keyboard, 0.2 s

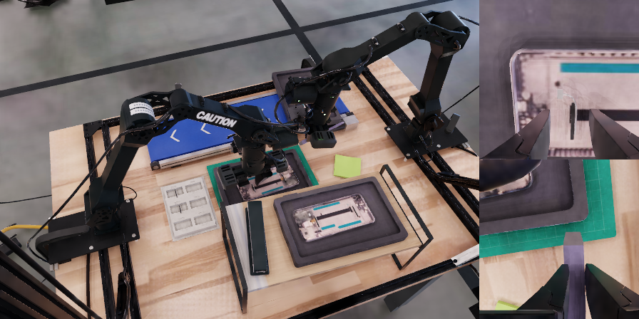R 193 799 677, -13 99 0, -15 -1 99, 9. L 33 853 554, 0 100 0, 94 0 35, 23. Camera 894, 0 80 60, 100 0 0

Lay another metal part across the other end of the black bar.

R> x9 L> d1 r10
